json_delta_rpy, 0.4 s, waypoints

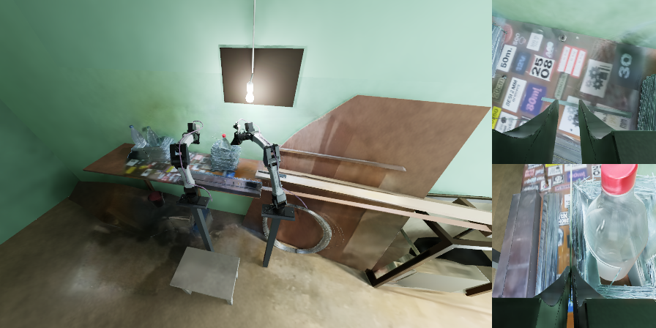R 398 98 286, 4 95 -30, 98 -10 -19, 2. L 425 423 250, 80 28 -54, 22 -96 -17, 20. Camera -632 -168 934, 77 11 -63, 14 -99 0

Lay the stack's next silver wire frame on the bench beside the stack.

{"right": {"position": {"x": -17.0, "y": -19.0, "z": 76.9}, "rotation": {"roll": 3.0, "pitch": -4.1, "yaw": -3.8}, "grip": 0.00}, "left": {"position": {"x": -10.5, "y": 50.2, "z": -30.6}, "rotation": {"roll": -2.1, "pitch": -3.3, "yaw": 14.4}, "grip": 0.24}}
